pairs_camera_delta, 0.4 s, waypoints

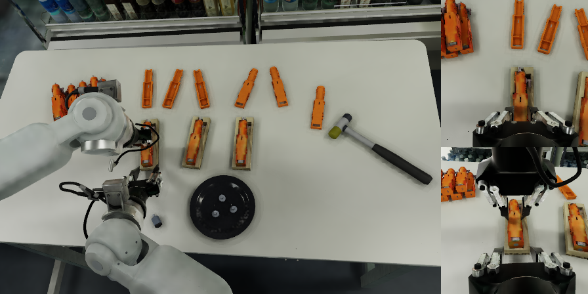R -180 52 957, 4 -43 90, 99 -11 -9, 45. L -190 -8 966, 10 13 99, 99 -13 -9, 24. Camera 872, -13 -43 -90

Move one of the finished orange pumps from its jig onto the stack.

R: position x=+0 y=-3 z=-2 rotation rx=+0.2 ry=+0.0 rz=-0.1 grip=+16 | L: position x=-61 y=-47 z=-23 rotation rx=-0.2 ry=-1.6 rz=-2.6 grip=-15
